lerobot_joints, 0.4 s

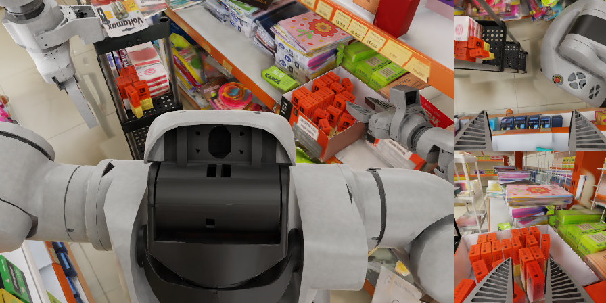R joints -108 -47 29 -126 49 -30 11, 533 -343 137, 86 28 -42, 31 -95 0, 50. L joints -113 61 163 -134 -71 72 -45, 357 317 307, 16 1 -99, -86 -50 -14, 119. Camera -203 -15 840, 63 3 -78, 3 -100 -2
{"right_j1.pos": -108.0, "right_j2.pos": -46.7, "right_j3.pos": 29.4, "right_j4.pos": -125.9, "right_j5.pos": 49.0, "right_j6.pos": -30.5, "right_j7.pos": 11.0, "right_grip.pos": 41, "left_j1.pos": -113.4, "left_j2.pos": 61.2, "left_j3.pos": 163.4, "left_j4.pos": -134.4, "left_j5.pos": -71.1, "left_j6.pos": 72.3, "left_j7.pos": -44.6, "left_grip.pos": 99}

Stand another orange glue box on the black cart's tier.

{"right_j1.pos": -107.9, "right_j2.pos": -46.0, "right_j3.pos": 30.4, "right_j4.pos": -124.8, "right_j5.pos": 48.2, "right_j6.pos": -31.1, "right_j7.pos": 12.8, "right_grip.pos": 43, "left_j1.pos": -113.4, "left_j2.pos": 61.2, "left_j3.pos": 163.4, "left_j4.pos": -134.4, "left_j5.pos": -71.1, "left_j6.pos": 72.3, "left_j7.pos": -44.6, "left_grip.pos": 99}
